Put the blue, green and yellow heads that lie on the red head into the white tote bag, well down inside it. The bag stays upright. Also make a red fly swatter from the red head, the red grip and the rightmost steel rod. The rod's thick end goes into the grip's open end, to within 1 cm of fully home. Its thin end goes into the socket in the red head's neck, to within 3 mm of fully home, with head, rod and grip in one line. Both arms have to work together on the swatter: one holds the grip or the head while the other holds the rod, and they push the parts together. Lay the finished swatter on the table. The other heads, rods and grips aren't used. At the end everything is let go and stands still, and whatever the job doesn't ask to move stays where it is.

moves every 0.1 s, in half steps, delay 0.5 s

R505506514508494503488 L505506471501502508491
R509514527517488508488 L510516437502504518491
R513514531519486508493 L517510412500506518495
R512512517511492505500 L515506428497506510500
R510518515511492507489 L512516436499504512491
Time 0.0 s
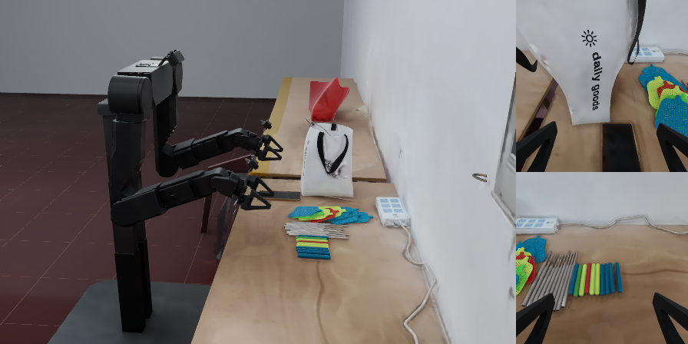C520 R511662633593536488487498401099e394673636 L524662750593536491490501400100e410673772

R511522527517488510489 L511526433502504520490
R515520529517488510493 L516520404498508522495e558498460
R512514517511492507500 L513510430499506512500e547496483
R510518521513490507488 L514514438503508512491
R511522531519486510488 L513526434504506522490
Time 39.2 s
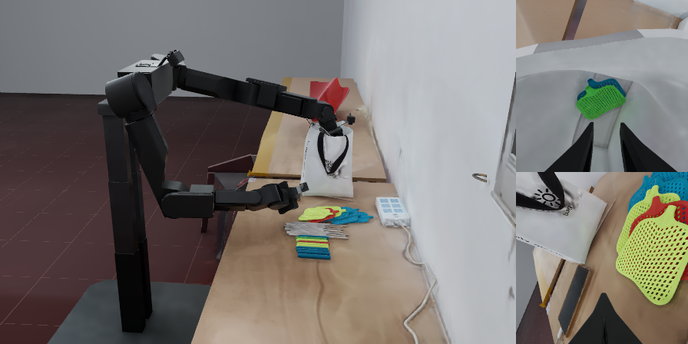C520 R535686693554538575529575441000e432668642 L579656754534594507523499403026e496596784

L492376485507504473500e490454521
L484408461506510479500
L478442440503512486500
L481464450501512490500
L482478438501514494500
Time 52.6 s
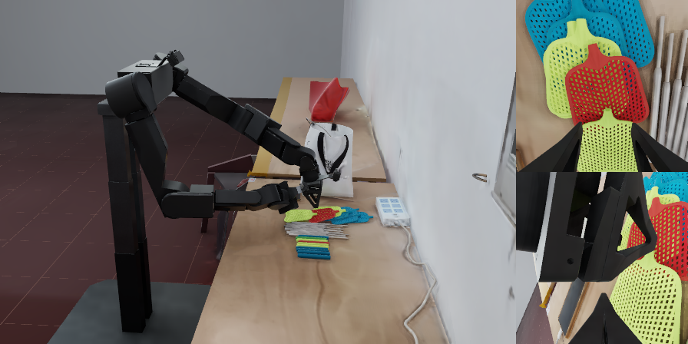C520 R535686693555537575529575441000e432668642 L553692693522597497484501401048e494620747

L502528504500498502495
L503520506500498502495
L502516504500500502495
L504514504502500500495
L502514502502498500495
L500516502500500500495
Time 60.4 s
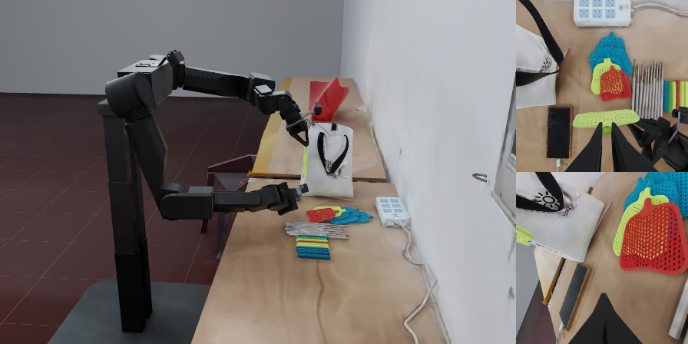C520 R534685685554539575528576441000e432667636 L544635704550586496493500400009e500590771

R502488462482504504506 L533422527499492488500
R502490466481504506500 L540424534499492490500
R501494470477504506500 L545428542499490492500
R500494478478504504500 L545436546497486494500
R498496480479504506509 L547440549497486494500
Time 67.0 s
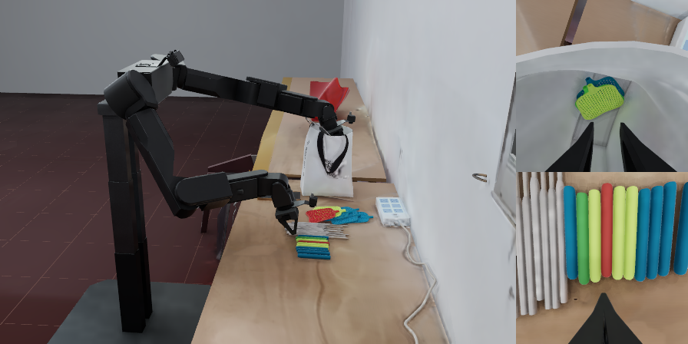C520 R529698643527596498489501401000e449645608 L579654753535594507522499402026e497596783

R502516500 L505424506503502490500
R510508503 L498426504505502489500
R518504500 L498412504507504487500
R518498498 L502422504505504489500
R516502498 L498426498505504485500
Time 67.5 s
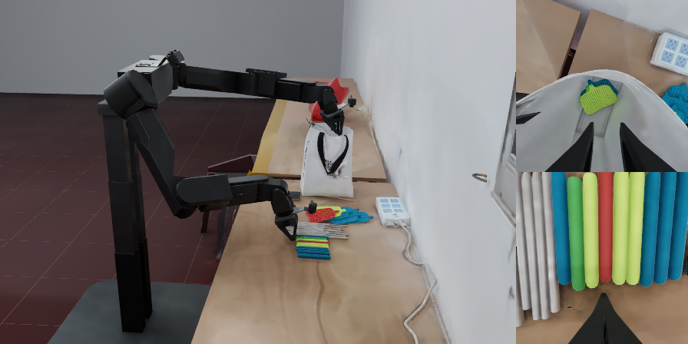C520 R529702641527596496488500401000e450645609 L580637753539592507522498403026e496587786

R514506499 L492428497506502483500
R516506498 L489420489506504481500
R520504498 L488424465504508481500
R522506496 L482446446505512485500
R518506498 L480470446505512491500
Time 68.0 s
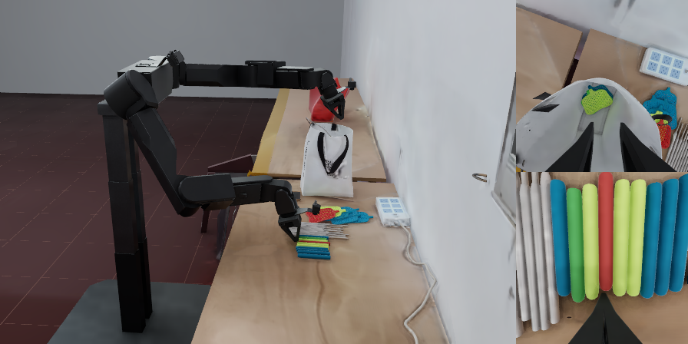C520 R532702641526596497488500401000e452644610 L579623752545589509522499402026e496579788

R506492495 L481484436503514494500
R495478494498502500500 L480486420503518494500
R495466492 L477492412504518496500
R501470494 L483494437504514496500
R521480492499500494514 L480502442504514496500
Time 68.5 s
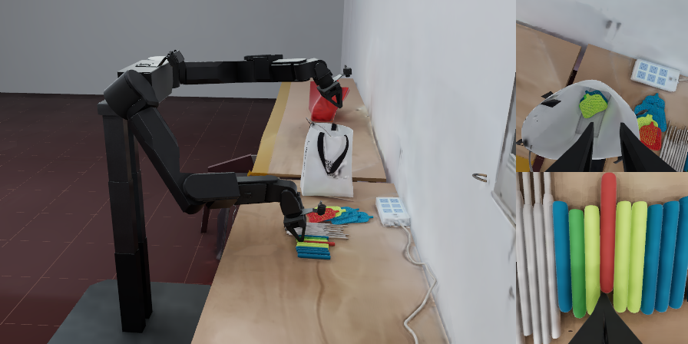C520 R537702641526596497489500401000e454643611 L577613746552585509520499402026e496576787

R540484494499500494511 L476508442502514496500
R548486495499500494509e533476513 L470516425502518498500
R558494496499502494515 L460530422502522498500
R563502491498500496515 L457532430501520494500
R557510490500502498509 L458532446502518496500
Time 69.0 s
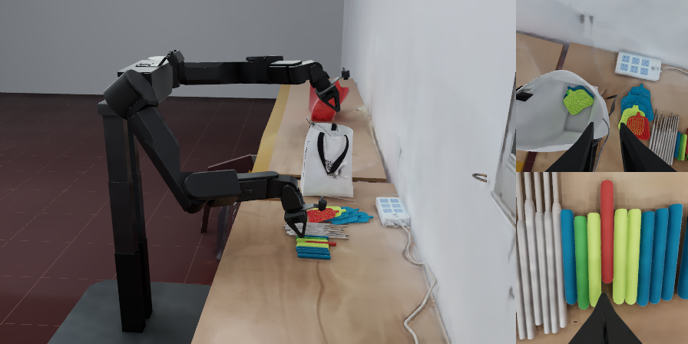C520 R537698641527596497488500401001e456641611 L573613731555584505511498401026e498577781

R555510486500504498516 L453540451502520496506
R555510484498504498516 L449540455501520492506
R557510484498506498509 L446548459499520494500
R533508491 L445552470499520494500
R505510493 L445552477499520492500
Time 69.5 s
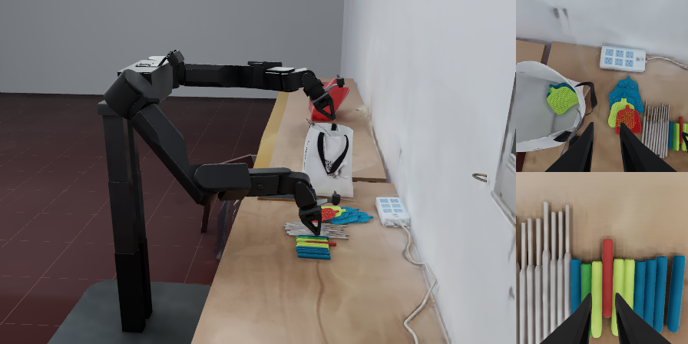C520 R552694640534594497490500401024e464635615 L566620717556583498499498400026e499582778

R491514493 L444554484499518494500
R491514493 L462536500500512496500
R491512495 L462534498499512494507
R492512497 L459538496501514490507
R492512497 L443558490502516496505
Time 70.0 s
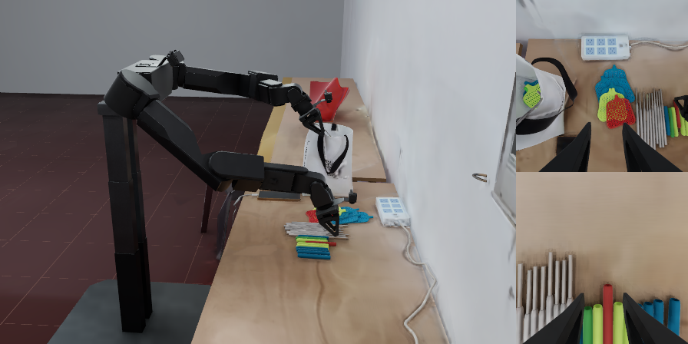C520 R564693639538592495489499401038e473629622 L555632706560579489484498401031e499592778

R492512497 L455546497502512498500
R496508498 L459536496499512494500
L459538496499514490500
L445556494502516496500
L453548497502512500500
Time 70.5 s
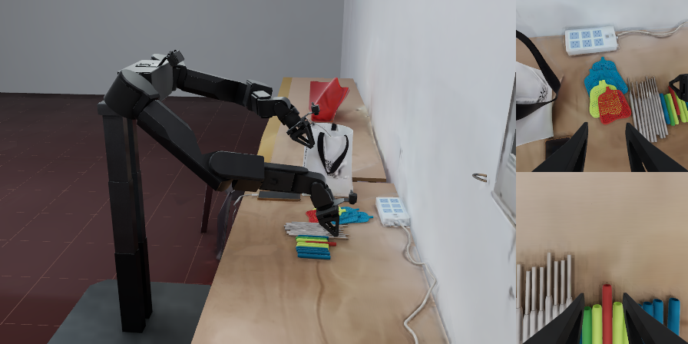C520 R563694638537593495488499401038e473629622 L546643703562576482474498403038e496602780

L466530500500510496507e483532514
L474520501499510492507e484530516
L468528503500508498505
L476520502500508498500
L484508504500506496500
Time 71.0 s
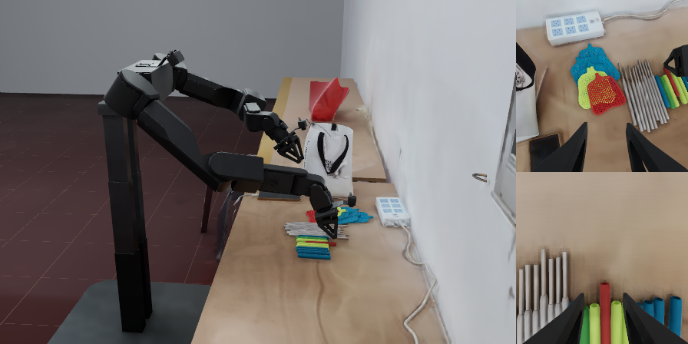C520 R562695638536593495488499401038e472630623 L536655700562575475465498406038e493612781

L485510508502504496500
L483512506502504496500
L483512506502506498500
L482510504
L484508506502504498500
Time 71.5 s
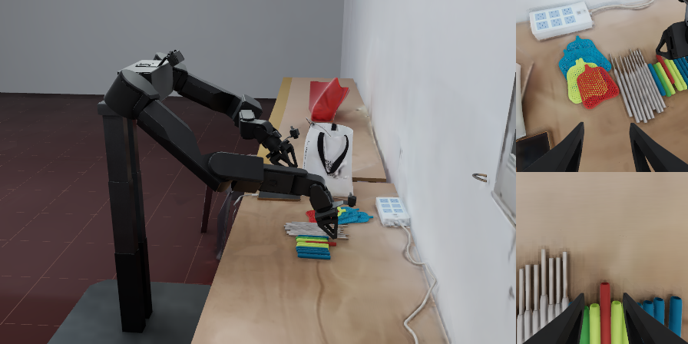C520 R562695638536593495488499401038e472630623 L532660698563572471460498409045e491618782

L488504505
L490502505
L493498507
L495498507
L495498507
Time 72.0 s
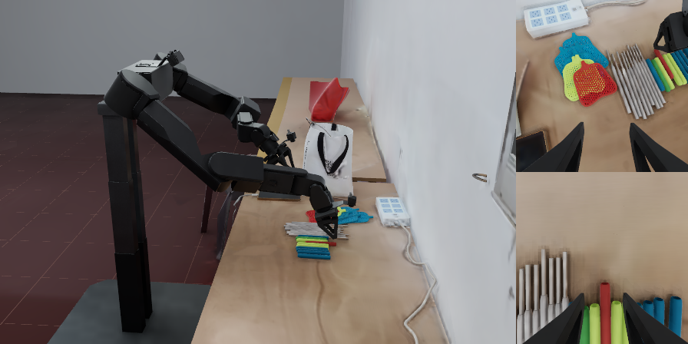C520 R562695638536593495488499401038e472630623 L530663697563572470458499409045e490620782

L497500506
L496500504
hold
hold
hold
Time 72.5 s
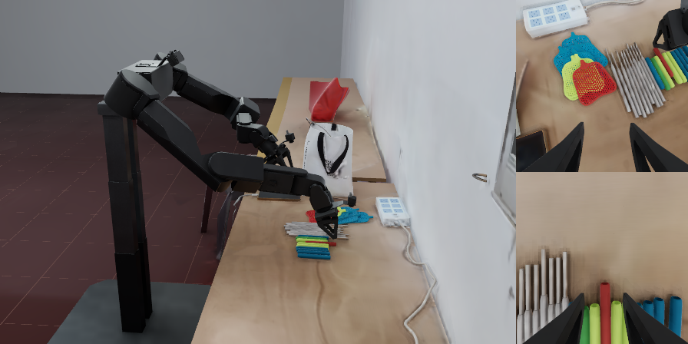C520 R562695638536593495488499401038e472630623 L529663698563571469457499410045e490621783

hold
hold
hold
R500512498500500498490
R502524498500498496490
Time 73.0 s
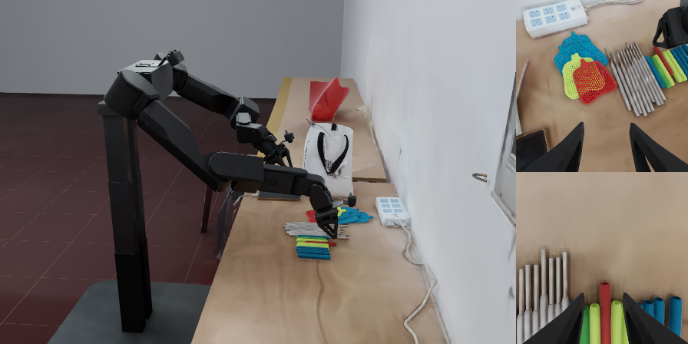C520 R562695638536593495488499401038e472630623 L528663698563571469457500410045e489620783

R498530496500500498494
R492524501
R497520506502500502495
R503520508502498498495
R503518506
R499516506
R499516506
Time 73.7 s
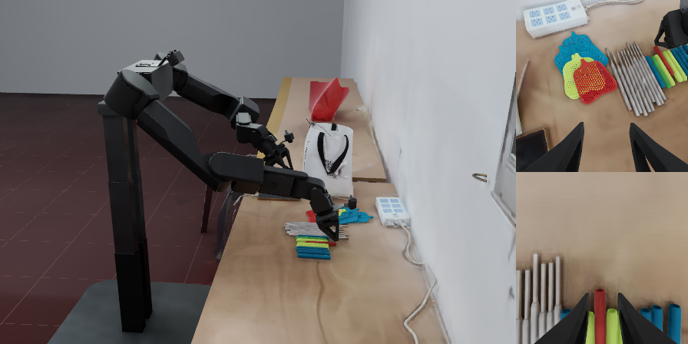C520 R563698636539592494488499401028e472630623 L528663698563571469457500410045e489620783

R499516508
R501510508
R501504508
R503498506
R503496506
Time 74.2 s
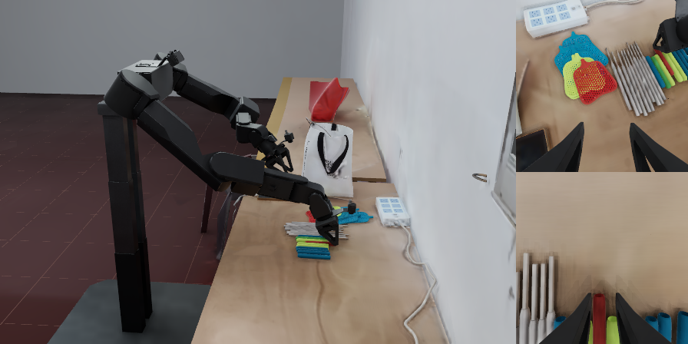C520 R563702636540592495489499401024e473631625 L528663698563571469457500410045e489620783

R503496506
R505496506
R505496506
R503496506
R502496504
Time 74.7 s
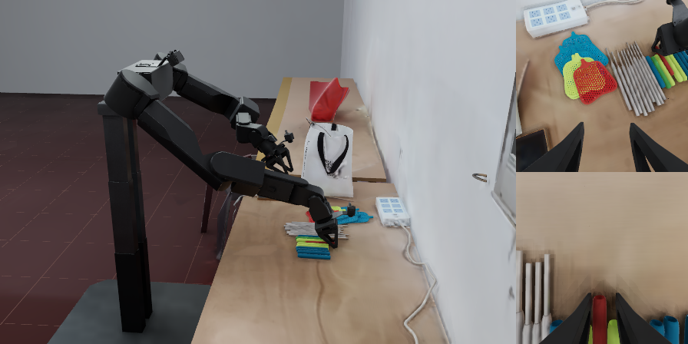C520 R563704637539592495489500401024e473631626 L528663698563571469457500410045e489620783

R502498502
hold
R502498500500500500495
R502498502500500500495
R500498502500500500494
R498502500500500500494
R498502500500500500494
R498504498500500500494
R498504498500500500495
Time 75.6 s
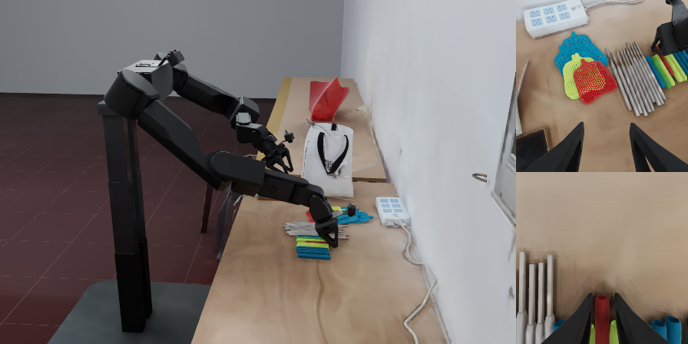C520 R563703637540592495489500401019e473630626 L528663698563571469457500410045e489620783

R498502498500502500495
R498502498500500500495
R498502500500500500507
hold
hold
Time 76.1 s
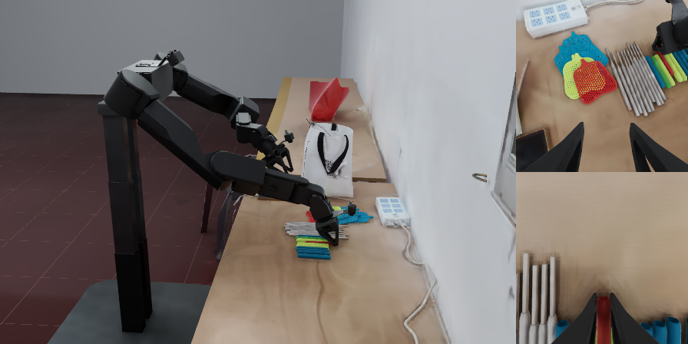C520 R564703637540592495489500401013e474630626 L528663698563571469457500410045e489620783

hold
R498486502
R498470500
R487464507500504498500
R472468505498510498500
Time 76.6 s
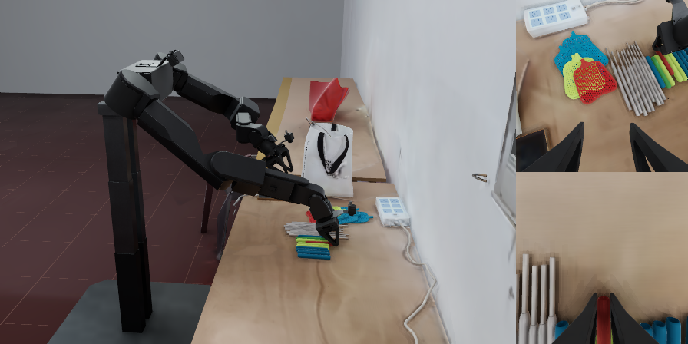C520 R564703637540592495489500401013e473631625 L528663698563571469457500410045e489620783

R450486523500512498500
R437494535500514496500
R445494536502510496500
R445492534502512496500
R444488526500518496500
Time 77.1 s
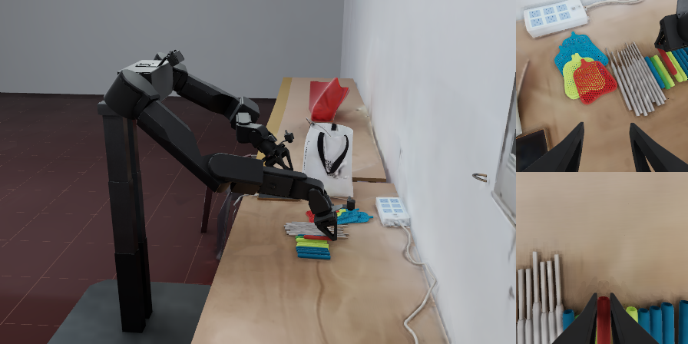C520 R560698638538592493483500402013e470633623 L528663698563571469457500410045e489620783

R445492530500512498500
R441498530500512498500
R439494528500516496500e465536510
R441498530500514498500e467532509
R437504537502514500500
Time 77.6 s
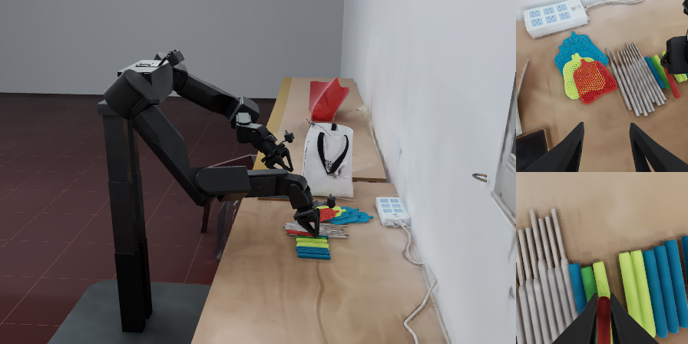C520 R545697644537592487466500406013e460643620 L528663698563571469457500410045e489620783

R445496536500514498500
R450496543502510498500
R467500534
R474504525500502500500
R476508517500506500500
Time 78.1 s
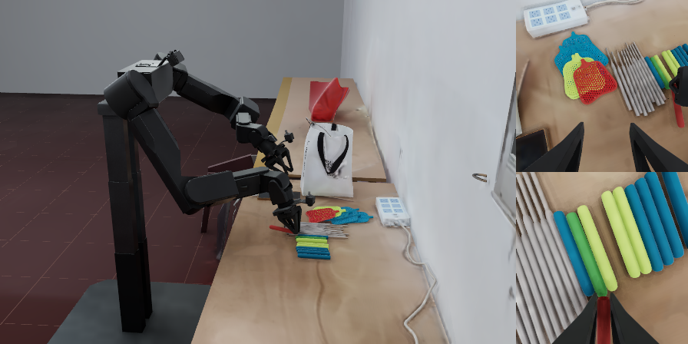C520 R530698648535591479450499413013e453650621 L528663698563571469457500410045e489620783

R476512521500504500500
R478512522500502500500
R488510517
R497512510e484518520
R499516508e480520520
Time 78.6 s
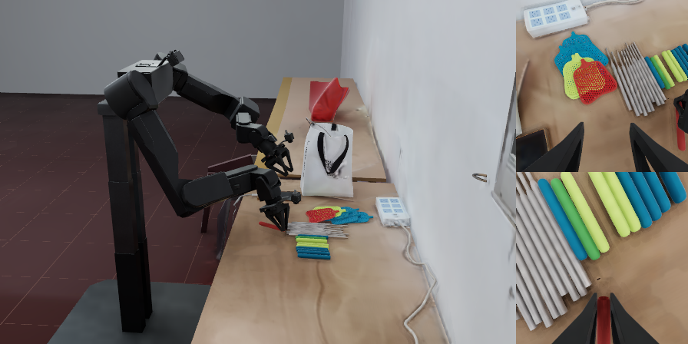C520 R520698653533592477442500419013e450654623 L528663698563571469457500410045e489620783

R495522507
R496524500
R498518496
R496512500
R496508502
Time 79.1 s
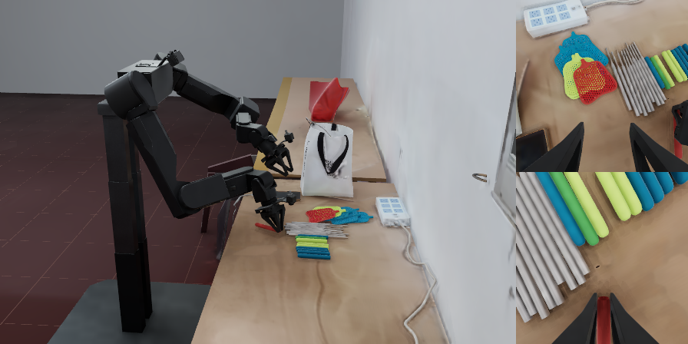C520 R518700656534591477443501418013e447656625 L528663698563571469457500410045e489620783

R498508502
R498506500
R498506502
R498506500
R498504500
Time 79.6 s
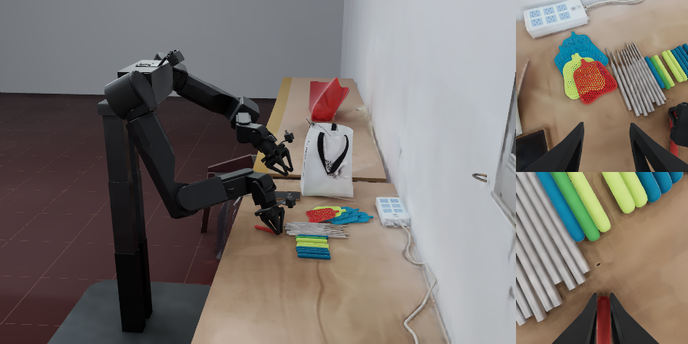C520 R518702656534591477442501418013e445658627 L528663698563571469457500410045e489620783

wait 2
R498502500500502500519
R498502500500502500519
R500500500500500500513
R504498498
R504496498
R502496498
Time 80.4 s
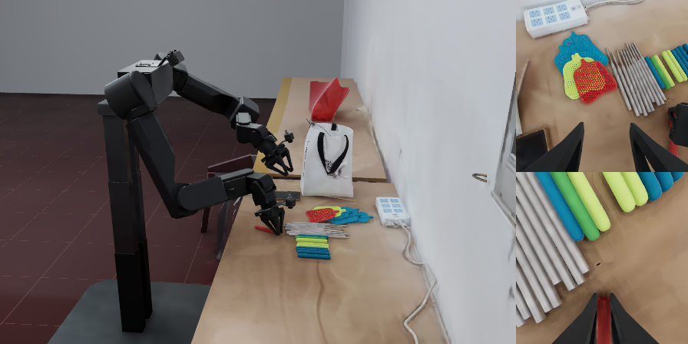C520 R518703656533591477442500419018e445658627 L528663698563571469457500410045e489620783

R504496498
R508470497
R512442497
R544436494497488494500
R571442489497482490500
R573472486499484494495
R574494480498484496495
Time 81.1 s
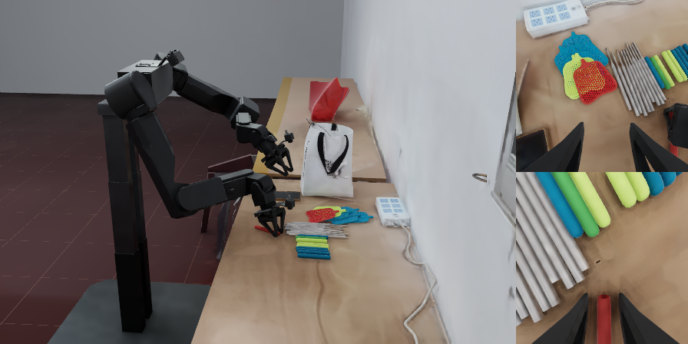C520 R516702656530593478440500420030e447657627 L528663698563571469457500410045e489620783

R568504477498486498500
R571502487498484500495 L490516481500504500500
R575498488498482498495 L478534460500506498500
R575496484498484498500 L469548453500506500500
R570500481498486498495 L464552439500508504500
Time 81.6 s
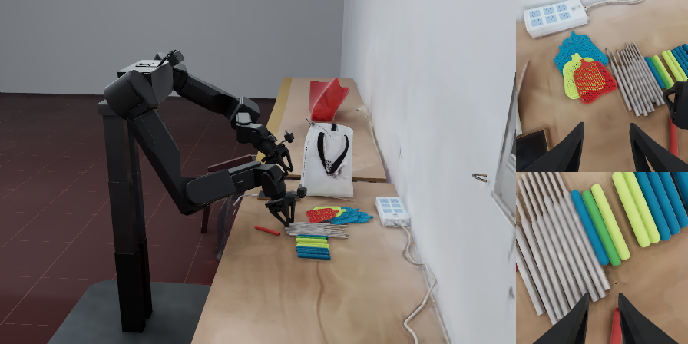C520 R532695654537591481454501411026e455651625 L528663698563571469457500410045e489622782

R573504482498486500495 L474548446500506502500
R571504485498486500500 L481546450502506500500
R573500482498484500500 L475550450502506502500
R572504480498484500500 L474550446502506500500
R568504477498488500500 L477548448502506500500
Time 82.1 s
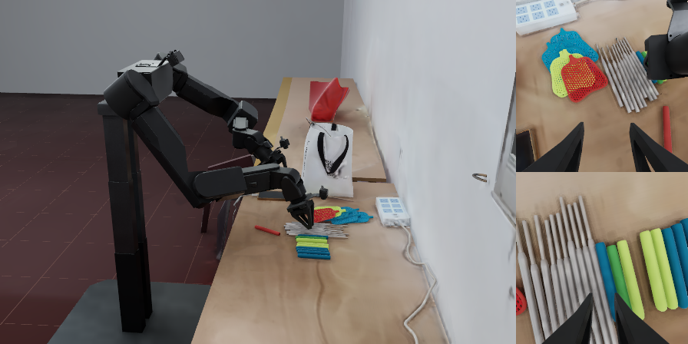C520 R549695652542590488471500404018e463644626 L522670690562571465452499412045e488627777

R537504484 L472550447502506502500
R509504487 L477548450502504500500e479540454
R497506494 L477546452502504500500e477538456
R498504498 L485536469
L496524476500500502500
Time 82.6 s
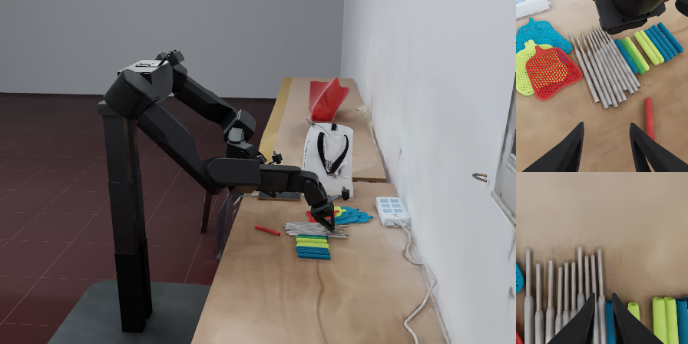C520 R567695650545589494487500401017e471635630 L516680679560571462447499415045e486634768

L498520476500502500500
L491522473
L489520473
L492518477502502500500
L494518481
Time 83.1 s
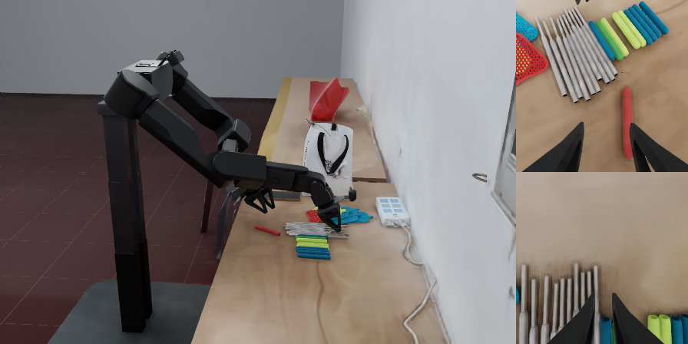C520 R567696648544589493486499401017e475632632 L511688672558570460444499417045e482640761

L494516484
L494516483
L494514481500502500500
L496512484
L499508492
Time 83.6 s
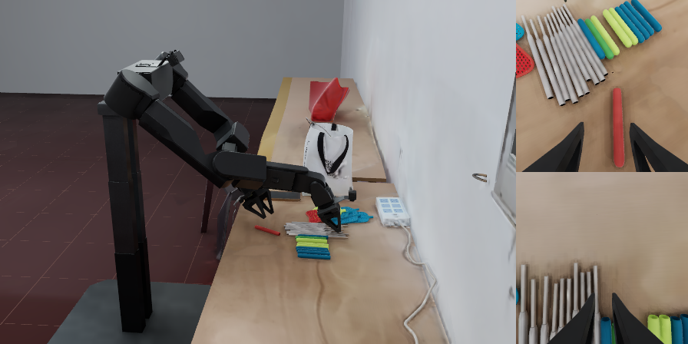C520 R567696648544589493486499401017e475632632 L509691667558570459442499418045e481642758

L501504492
L501504492
L501504492
L501504492
L499502492
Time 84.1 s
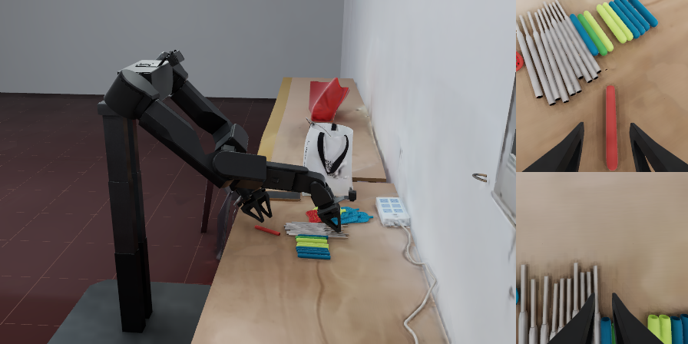C520 R567696648544589493486499401017e475632632 L508693666557571458441499419045e480643756

L500502496
hold
hold
hold
hold
R500500500500500500495 L500514496500500500495
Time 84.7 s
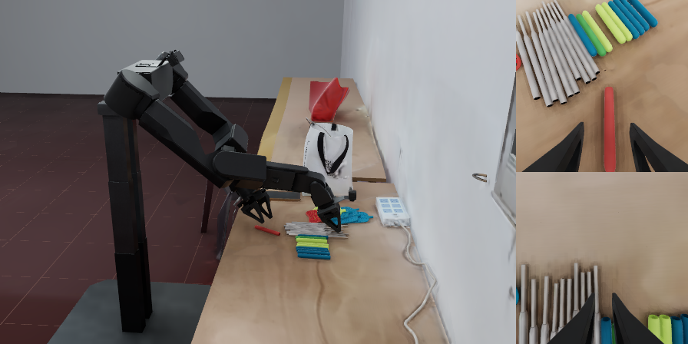C520 R567696648544589493486499401017e475632632 L508694664557571458442499419045e480643755

R500500500500500500495 L499524492500498502495
R500500500500500500495 L498524496500498502495
L502516498500498500495
L506516501500498500495
L506516499500498502495
L502512500
L502510500
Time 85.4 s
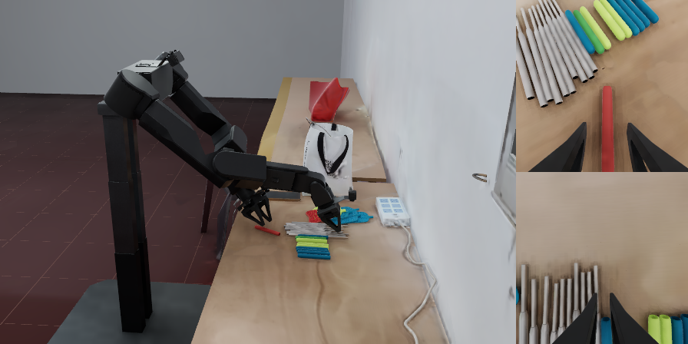C520 R567696648544589493486499401012e475632632 L507697663557570458441500419039e479645754

L504510500
L502514500
L504510502
L504504502
L504498502
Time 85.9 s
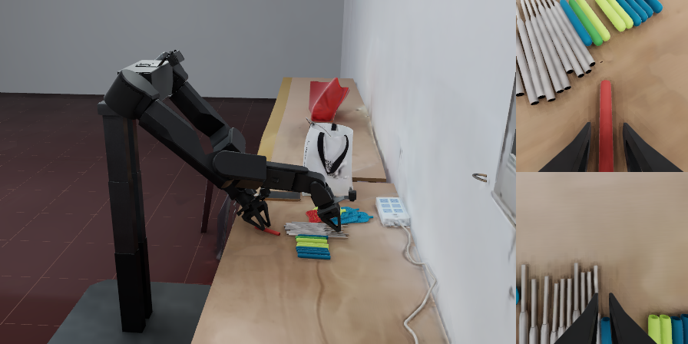C520 R567696648544589493486499401011e475632632 L507701663558570458441500419031e477646753

L506498501
L504496500
L504498500
hold
hold
